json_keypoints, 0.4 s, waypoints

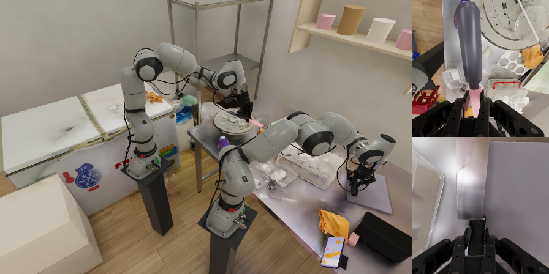R 520 -812 44, -1 0 -100, 20 -98 0, 34. L 417 -163 290, -3 -41 -91, 100 -9 1, 25. Camera -587 -560 1066, 62 43 -66, 58 -82 0
{"right": {"points": [520.8, -812.4, 163.6, 514.3, -786.0, 43.6, 525.1, -838.7, 43.5]}, "left": {"points": [420.5, -113.6, 399.2, 439.9, -165.5, 290.3, 394.6, -161.3, 289.7]}}

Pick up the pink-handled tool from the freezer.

{"right": {"points": [521.6, -812.7, 162.6, 518.8, -803.0, 42.6, 522.8, -822.6, 42.6]}, "left": {"points": [427.0, -119.3, 397.6, 432.0, -171.0, 289.0, 412.1, -169.2, 289.1]}}
